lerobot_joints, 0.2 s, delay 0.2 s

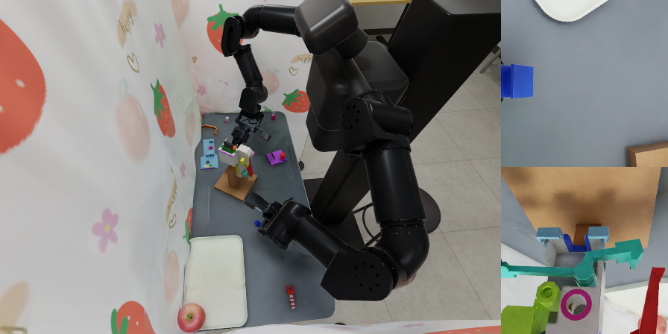R joints -83 -35 152 -119 2 40 -36, 351 -79 109, 55 66 -51, 28 43 86, 14. L joints -19 75 -66 -126 70 44 25, 242 262 61, 27 -16 -95, -63 -78 -4, 17. Camera 323 575 956, -5 -56 -83, -100 10 0
{"right_j1.pos": -82.9, "right_j2.pos": -35.1, "right_j3.pos": 151.9, "right_j4.pos": -119.4, "right_j5.pos": 2.2, "right_j6.pos": 39.6, "right_j7.pos": -35.7, "right_grip.pos": 13, "left_j1.pos": -18.7, "left_j2.pos": 74.9, "left_j3.pos": -66.0, "left_j4.pos": -126.3, "left_j5.pos": 70.3, "left_j6.pos": 43.5, "left_j7.pos": 25.2, "left_grip.pos": 16}

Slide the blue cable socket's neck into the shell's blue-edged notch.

{"right_j1.pos": -92.6, "right_j2.pos": -31.4, "right_j3.pos": 155.5, "right_j4.pos": -121.3, "right_j5.pos": 1.2, "right_j6.pos": 35.5, "right_j7.pos": -24.7, "right_grip.pos": 13, "left_j1.pos": -11.4, "left_j2.pos": 71.6, "left_j3.pos": -69.8, "left_j4.pos": -129.1, "left_j5.pos": 60.8, "left_j6.pos": 28.9, "left_j7.pos": 31.1, "left_grip.pos": 0}
